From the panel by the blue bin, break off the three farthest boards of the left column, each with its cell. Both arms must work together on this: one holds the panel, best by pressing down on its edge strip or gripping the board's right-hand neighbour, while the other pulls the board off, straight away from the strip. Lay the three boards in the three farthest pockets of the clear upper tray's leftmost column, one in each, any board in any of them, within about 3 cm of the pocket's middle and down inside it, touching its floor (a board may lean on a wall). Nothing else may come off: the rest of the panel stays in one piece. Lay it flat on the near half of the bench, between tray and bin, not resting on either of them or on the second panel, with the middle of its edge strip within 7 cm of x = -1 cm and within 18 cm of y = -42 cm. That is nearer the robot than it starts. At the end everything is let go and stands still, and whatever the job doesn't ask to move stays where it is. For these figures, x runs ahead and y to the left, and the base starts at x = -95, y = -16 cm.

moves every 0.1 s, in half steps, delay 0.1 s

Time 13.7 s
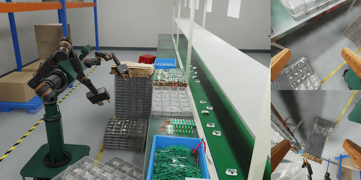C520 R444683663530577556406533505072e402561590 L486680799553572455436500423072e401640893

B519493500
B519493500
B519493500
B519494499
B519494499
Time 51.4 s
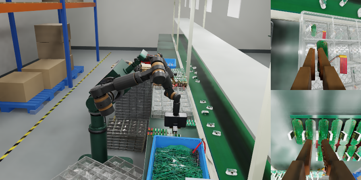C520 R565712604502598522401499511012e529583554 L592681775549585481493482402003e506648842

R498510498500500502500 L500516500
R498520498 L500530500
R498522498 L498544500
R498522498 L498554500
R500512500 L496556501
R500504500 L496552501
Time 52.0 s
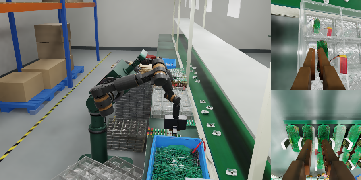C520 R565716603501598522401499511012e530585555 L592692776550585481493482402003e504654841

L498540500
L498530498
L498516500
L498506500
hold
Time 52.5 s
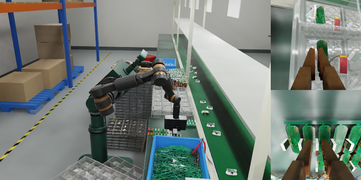C520 R565716603501598522401499511012e530585555 L592697776549585481493482402003e502658841

hold
hold
R500500500500500500488 L500500500500500500514
R500500502500500500488 L500500500500500500506
hold
hold
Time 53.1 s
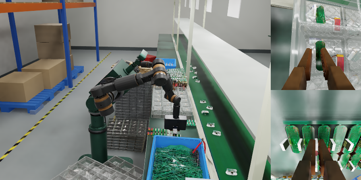C520 R565716603501598522401499511003e530585555 L592697776549585481493482402007e502658841

hold
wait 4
L500486500
L500472500
L502444500
L502420500
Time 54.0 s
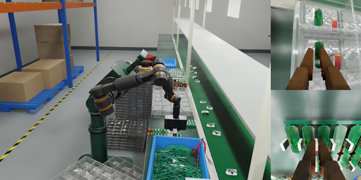C520 R565716603501598522401499511003e530585555 L591690775548585480492481402007e504650841

L502422484502506498506
L499436466502510498506
L492466426504522497500
L485488393503534495500
L480502384506538497500
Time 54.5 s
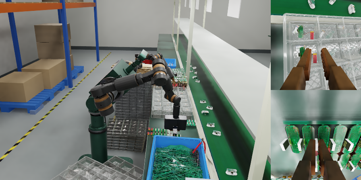C520 R565716603501598522401499511003e530585555 L591677760548583473476483405013e511627839

L480506382508538499500e549302427
L478510380510540499500e560332405
L480512380508540497500
L479512376508540497500
L479510376508540497500
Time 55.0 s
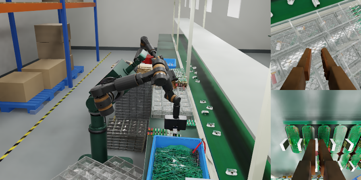C520 R565716603501598522401499511003e530585555 L585678723537584460440489421013e526588815

L479510376506540497500
L481510373506540497500
L481508373506540497500
L478508372505540495500
L478508370503540495500
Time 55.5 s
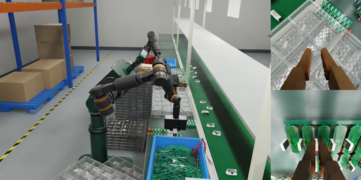C520 R565716603501598522401499511003e530585555 L580679692526584453417494445013e540578789

L478508370504542497500
L478508370504540497500
L478506370504540497500
L476512372504538497500
L476516372502536500500
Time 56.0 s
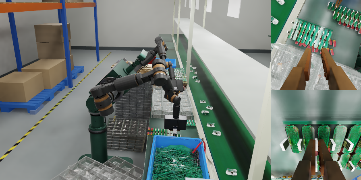C520 R565716603501598522401499511003e530585555 L575681655509585449402500482013e556590762

L473530377502532500500
L473542381502528500500
L474558388502524500500
L473568391500518500500
L472572401500514500500
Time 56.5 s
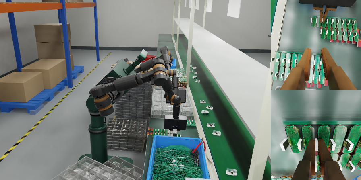C520 R565716603501598522401499511003e530585555 L571692628500586449400501502013e562605739

L473570407500514502500
L482566440502508502500
L487562467500504502500
L492548489
L497534496
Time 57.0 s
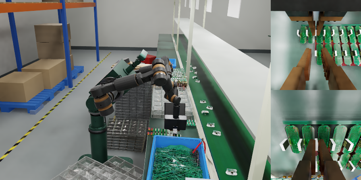C520 R565716603501598522401499511003e530585555 L567708614495586450400500509013e562619723

L498516500
L498504502
hold
hold
hold
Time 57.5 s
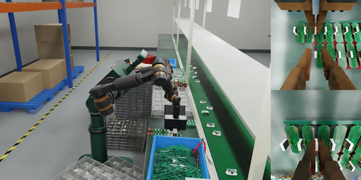C520 R565716603501598522401499511003e530585555 L566709614495586450400499509013e562621722

hold
L502512500
L502522502500502500500
L500524502
L500522500
L500514500
L500506500
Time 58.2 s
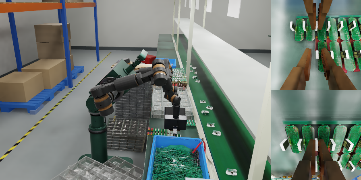C520 R565716603501598522401499511003e530585555 L567714614494586450401500510013e562623722

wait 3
L498500502
L498500502
L498500502500500500487
L498500500500500500487
L500500500500500500495
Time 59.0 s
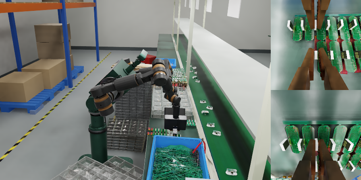C520 R565716603501598522401499511003e530585555 L566714614494586450401500511003e562624722

L500500500
L498502502
hold
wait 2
L502498514
L506496527
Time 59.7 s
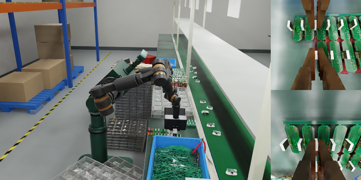C520 R565716603501598522401499510003e530585555 L566714614495586449401501511003e563623723

L507492537
L508488541
L508466529
L504446516
L503452506
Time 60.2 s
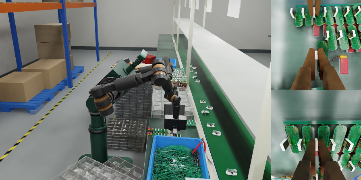C520 R565716603501598522401499511003e530585555 L567708622494586450401500512003e564619730

L502468502
L500486502
L500496500
hold
hold
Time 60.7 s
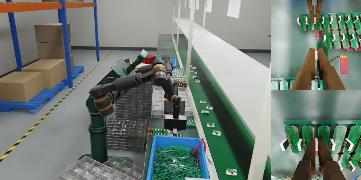C520 R565716603501598522401499511005e530585555 L567704623494586450401500511003e564613733

hold
R500500500500500500514 L501490510500498500498
R500500500500500500509 L504478516
L511452533500494498498
L513432549500490498498
L517416566500486498498
L516410574500484500498
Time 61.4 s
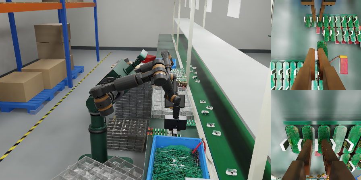C520 R565716603501598522401499511012e530585554 L569691633498586450400501504003e562605743

R500486500 L516424587500478500498
R500472500 L515438595498474500498
R498448500500500500528 L511462608496470501498
R496428501502500500528 L508480616496466503498
R482422502502500500520 L505492624498464502498
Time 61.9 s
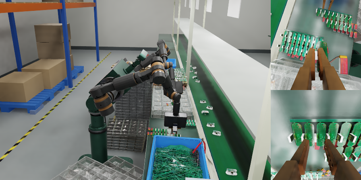C520 R564707602501598521401498511031e525580553 L571678659509586450402498479003e555588767

R466422505500500500509 L503496627496462503498
R458432506 L502500629496460503498
R460442505 L503500627496460503498
R472460504 L501500627496462503498
R482474502 L501500627496462503498
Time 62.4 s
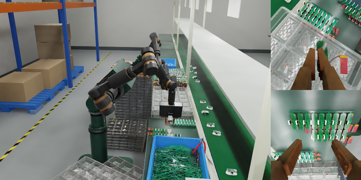C520 R555691604501598521401498511040e515569550 L572679693524585453416494446003e539582793

R492488501 L501500627497462505498
L501500623495462505498e443580639
L501498623492460503498e436604638
L499500623492460503498
L499500621494460503498
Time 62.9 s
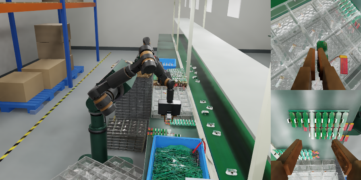C520 R554690604501598521401498511040e513567549 L573680731539585464445490417003e521606827

L500500619492460503498
L500500619492462503498
L500500617492462503498
L501498609492464503498
L502498603492466501498
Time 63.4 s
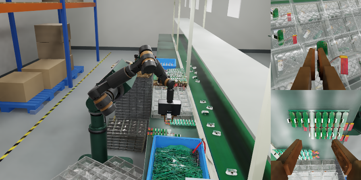C520 R554690604501598521401498511040e513567549 L573680761546585475474486404003e505641842

L502500585494472501498
L501502566494478501498e466562490
L500500544496486501498e475532495
L498502529498490502498
L500500512
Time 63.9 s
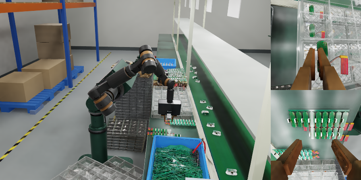C520 R554690604501598521401498511040e513567550 L573680777550585481492483402003e496661841

hold
hold
hold
L502516500
L502530500
L500544498
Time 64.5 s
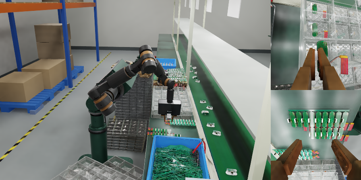C520 R554690604501598521401498511040e513567550 L573684777550585481493482402003e494664840

L500554498
L498554498
L496550499
L498540500
L498532500e480500503
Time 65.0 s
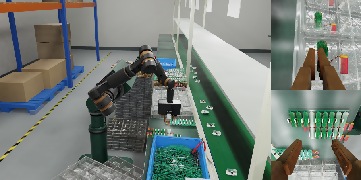C520 R554690604501598521401498511040e513567550 L574695777549585481493482402003e489669839

L498516500e488492504
L496506501
hold
hold
L500500500500500500514
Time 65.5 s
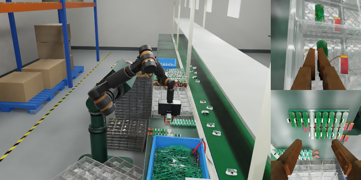C520 R554690604501598521401498511040e513567550 L573697777549585480493481402003e487669839

L500500500500500500506
hold
hold
hold
hold
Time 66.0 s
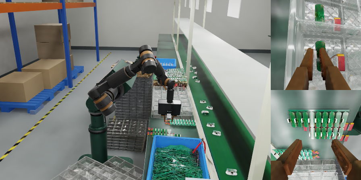C520 R554690604501598521401498511040e513567550 L573697777549585480493481402007e488668839

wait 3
L500488500
L500476500
L502450500
L502430500
L501418496502500498533
L499416492502500498533
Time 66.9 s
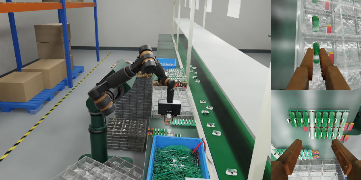C520 R554690604501598521401498511040e513567550 L572684776548585481493482402015e493662841

L494428485502500498524
L489442479500500498513
L492464483
L494476489
L497490494
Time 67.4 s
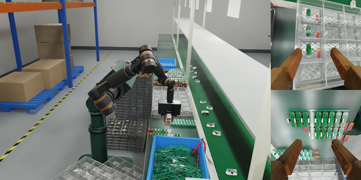C520 R554690604501598521401498511040e513567550 L570671772549585481493482402040e500651842

hold
hold
hold
hold
hold
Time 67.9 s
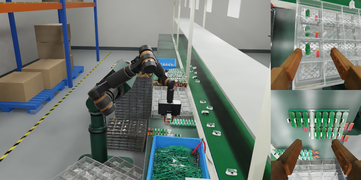C520 R554690604501598521401498511040e513567550 L570671772549585481493482402040e500650842

hold
hold
hold
hold
hold
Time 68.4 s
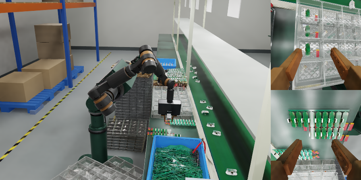C520 R554690604501598521401498511040e513567550 L570671772549585481493482402040e500650842

hold
hold
hold
hold
hold
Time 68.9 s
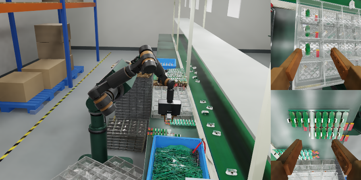C520 R554690604501598521401498511040e513567550 L570671772549585481493482402040e500650842

done
